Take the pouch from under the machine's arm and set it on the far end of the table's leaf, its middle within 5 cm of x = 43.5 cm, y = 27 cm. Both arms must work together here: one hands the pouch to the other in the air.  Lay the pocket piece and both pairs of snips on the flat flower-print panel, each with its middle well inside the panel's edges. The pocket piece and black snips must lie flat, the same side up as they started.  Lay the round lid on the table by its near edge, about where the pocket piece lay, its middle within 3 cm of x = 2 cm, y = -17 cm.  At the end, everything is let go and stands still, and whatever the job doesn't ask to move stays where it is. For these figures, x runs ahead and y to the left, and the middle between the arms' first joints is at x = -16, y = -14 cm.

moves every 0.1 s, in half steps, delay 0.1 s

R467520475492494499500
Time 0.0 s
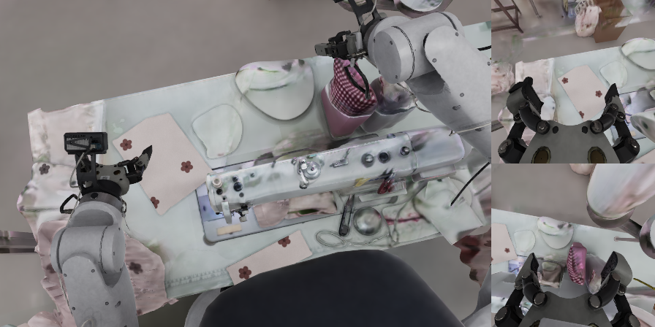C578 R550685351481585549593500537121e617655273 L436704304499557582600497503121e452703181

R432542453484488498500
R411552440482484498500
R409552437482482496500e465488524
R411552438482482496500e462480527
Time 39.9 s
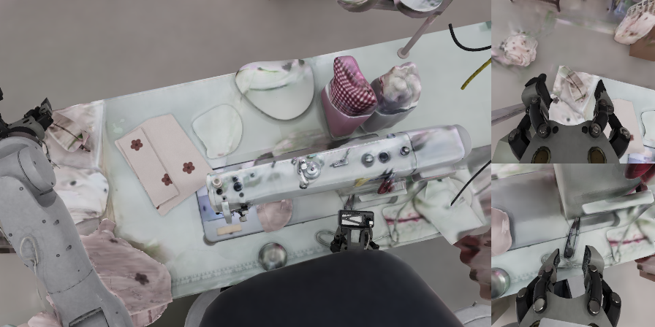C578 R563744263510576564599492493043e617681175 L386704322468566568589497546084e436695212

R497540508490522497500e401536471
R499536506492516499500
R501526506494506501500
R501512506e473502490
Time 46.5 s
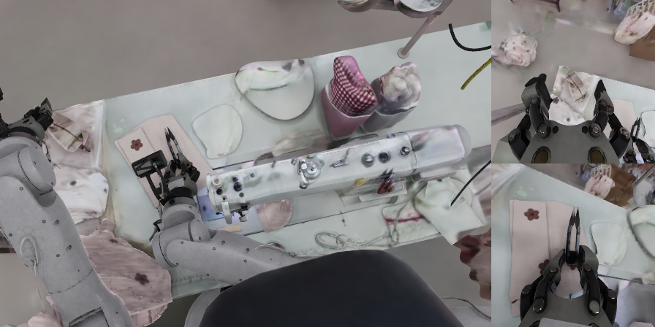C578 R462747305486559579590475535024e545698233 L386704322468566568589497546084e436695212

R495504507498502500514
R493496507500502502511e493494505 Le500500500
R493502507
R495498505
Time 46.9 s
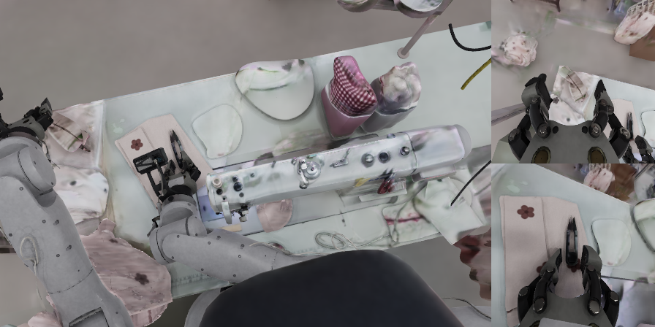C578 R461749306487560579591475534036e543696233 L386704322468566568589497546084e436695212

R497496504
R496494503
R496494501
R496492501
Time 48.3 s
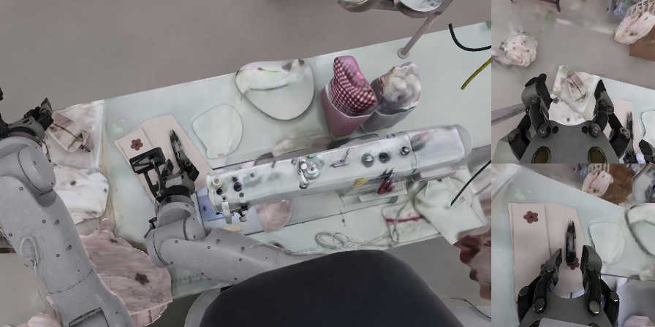C578 R460742304486561578590476536036e544697233 L386704322468566568589497546084e436695212

R448422449488468513500e516512488
R447438443482470512500
R449444445483468510500
R449442447483468510500
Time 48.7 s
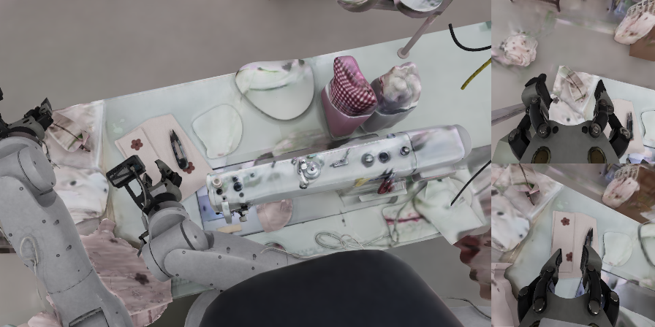C578 R449727293464566566581487558036e547698233 L386704322468566568589497546084e436695212

R471460446479474507500
R488476440473478504500e511496526
R523518434478484497500e536510521
R552548440489490490500
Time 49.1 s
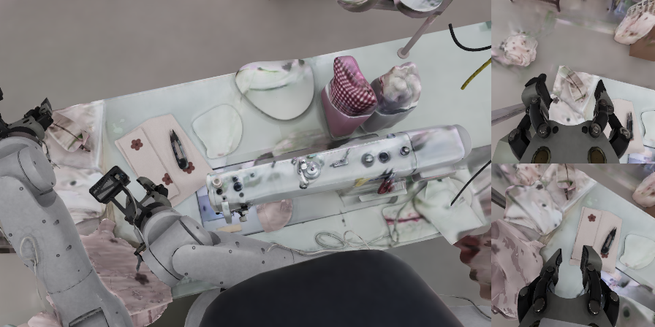C578 R444721280450574546568501573036e548698235 L386704322468566568589497546084e436695212

R536554430495478491500
R508538424501466496500
R493522428506462501500
R489518432506462501500e530504514
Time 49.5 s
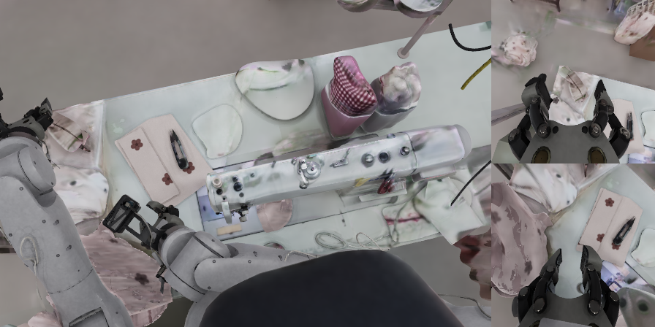C578 R449728266446576535553499585036e557702235 L386704322468566568589497546084e436695212

R489516434506464501500e524502517
R486512440508462503500
R493508463504478501500
R501504492
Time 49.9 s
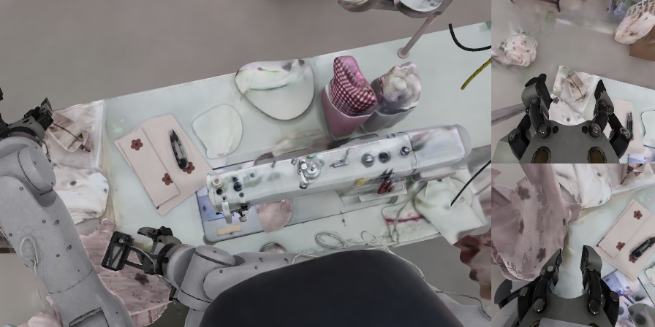C578 R446731253437574522529496596036e562703237 L386704322468566568589497546084e436695212

hold
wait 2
R502506486501490510500
R501510474504478519500
R508524467504474519500
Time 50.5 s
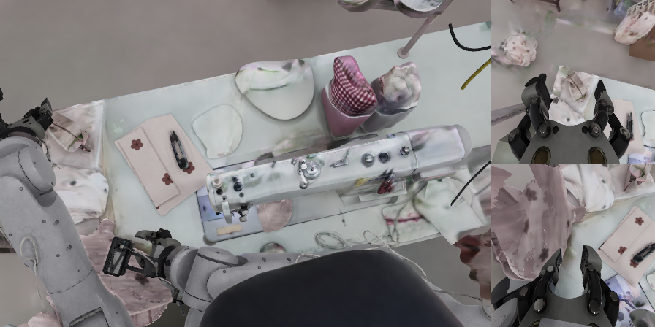C578 R445731252431570520523496597036e564703238 L386704322468566568589497546084e436695212

R508524467502476518500
R509526463502476518500
R506528458502474518500
R502534452500476514500
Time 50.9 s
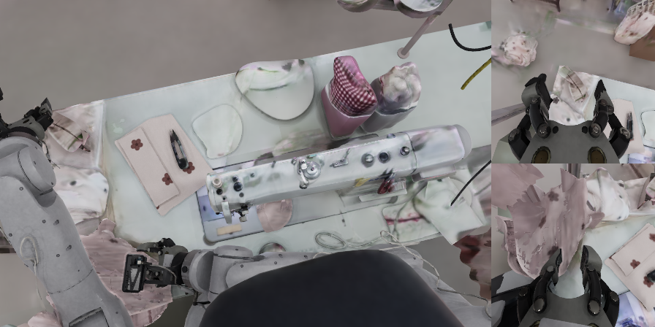C578 R444733244418557507505495600036e574704238 L386704322468566568589497546084e436695212

R501538450498478512500
R501536460499484508500
R503538476497492504500
R502532488
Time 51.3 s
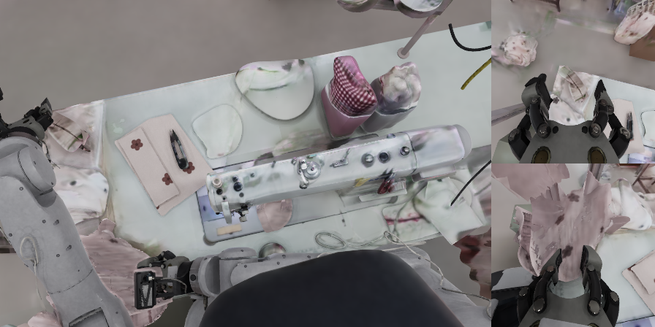C578 R444740236413549495491495600036e577705238 L386704322468566568589497546084e436695212

R505530495
R504526497
R504526497
R507524495
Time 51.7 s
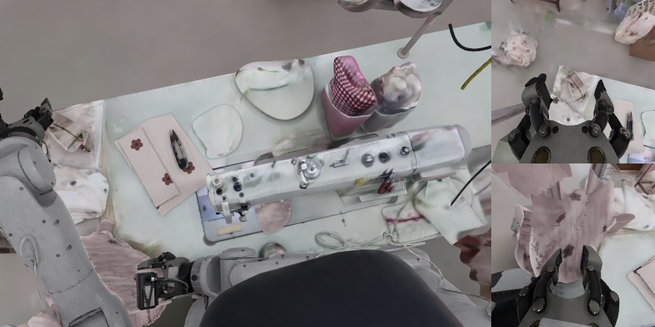C578 R443741236412548494491495599036e577705237 L386704322468566568589497546084e436695212

R509522495
R509520495
R509520495
R509520495
R509520495
R509520495
R509520495
R509520495
R509520495
R509520495
R509520495
R509520495
R504518503
R499514508
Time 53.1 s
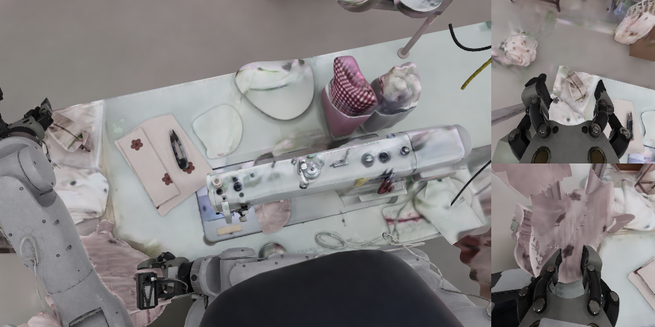C578 R443741236412548494491495599036e577705237 L386704322468566568589497546084e436695212

R493512521
R490512531
R492512533
R496512530
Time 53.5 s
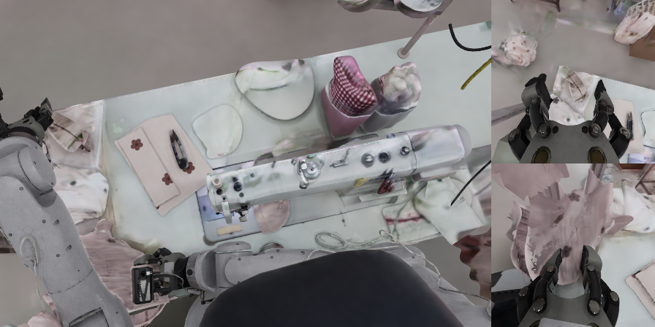C578 R440741239413548493490496599036e575704239 L386704322468566568589497546084e436695212

R497512522
R498510518
R500510512
R503510510
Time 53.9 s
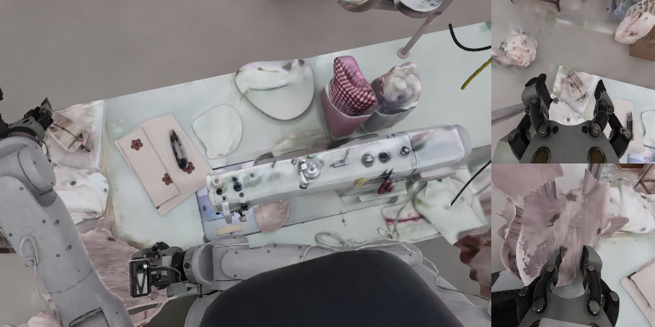C578 R439742241413549493490496599036e573704240 L386704322468566568589497546084e436695212

R503508508
R503508508
R503508508
R503508508
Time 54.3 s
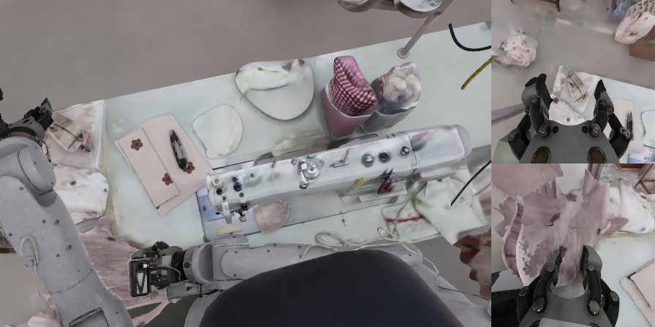C578 R439742241413549493490496599036e573704240 L386704322468566568589497546084e436695212

R503510508
R503510508
R503508508
R503508508
R503508508
R503508508
R503508508
R503508508
R503508508
R503508508
R505512511
R505514511502502498500
R504516513504502499500
R504518513
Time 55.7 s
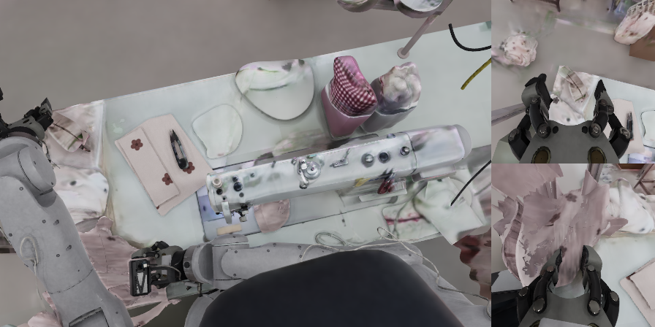C578 R439742241413548493490495599036e573704240 L386704322468566568589497546084e436695212

R504518519504506497500
R503516523504508497500
R501516524503510496500
R501516526503512496500
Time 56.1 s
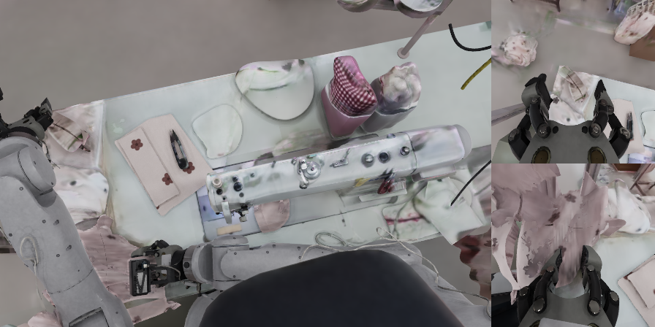C578 R439742243412548496492493599035e573704240 L386704322468566568589497546084e436695212

R502516529503512496500
R502516531503512496500
R502516531504514497500
R502516533504514497500
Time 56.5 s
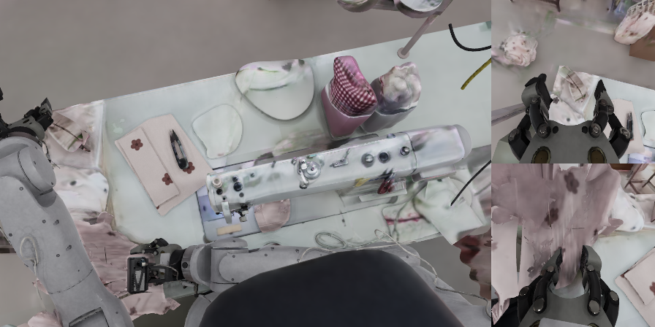C578 R438742245412548501498492600034e572704239 L386704322468566568589497546084e436695212

R502518529503510494500
R505520525503506494500
R505520525503506496500
R507518521501504496500
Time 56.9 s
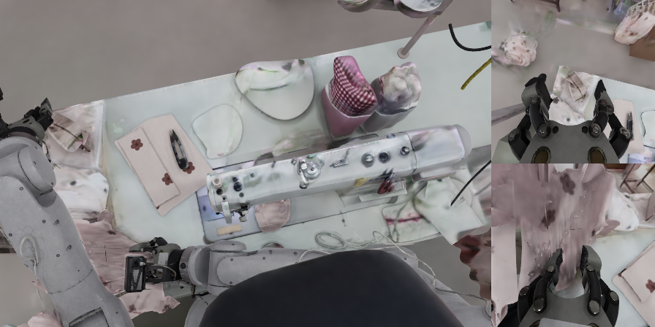C578 R437742246412548505501491600034e571704238 L386704322468566568589497546084e436695212

R509518521501504494500
R510518519501504494500
R508518519503504496500
R508518519503504496500
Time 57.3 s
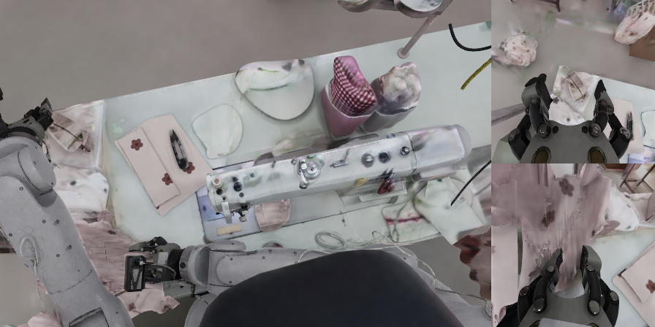C578 R437742246412548505501491600034e571704238 L386704322468566568589497546084e436695212

R510518519501504496500
R510518519501504494500
R510518519501504494500
R510518519501504494500
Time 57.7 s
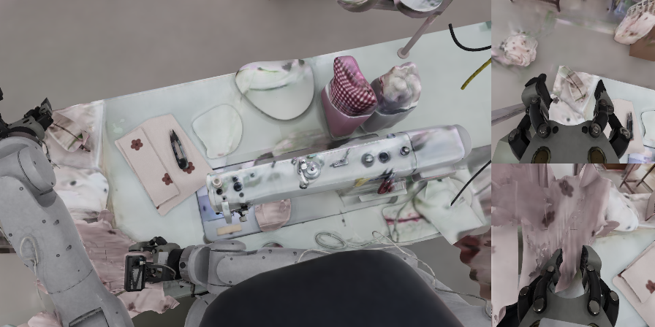C578 R437742246412548505501491600034e571704238 L386704322468566568589497546084e436695212

R510518519503504496500
R510518519503504496500
R510518519501504496500
R509516511
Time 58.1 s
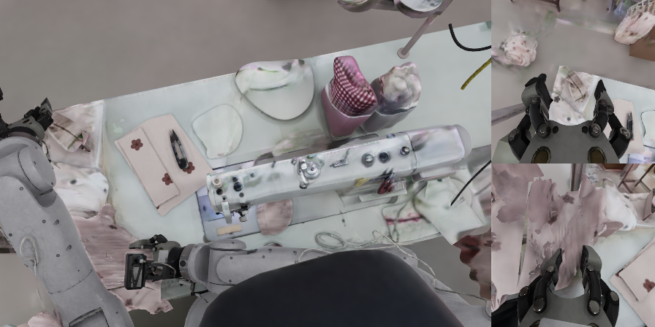C578 R437742248412548506502491600035e571704238 L386704322468566568589497546084e436695212

R507514505
R508514503
R506512503
R506512503
